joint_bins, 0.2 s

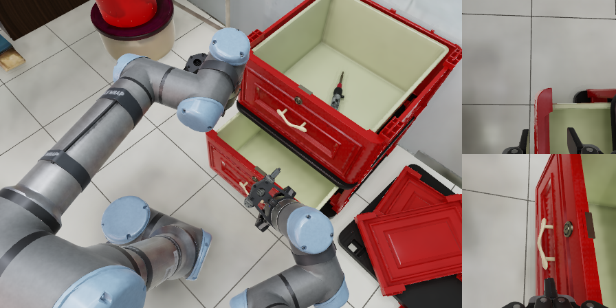R joints -20 -77 -145 -16 85 -27, 289 74 243, 26 47 -84, 95 1 30, 0. L joints -68 -64 -124 -75 101 -70, 337 316 342, 4 22 -97, 100 3 4, 42. Camera -36 -115 1119, 36 36 -86, 71 -71 0

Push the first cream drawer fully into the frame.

132 123 125 136 120 129 0 129 128 129 128 128 129 123
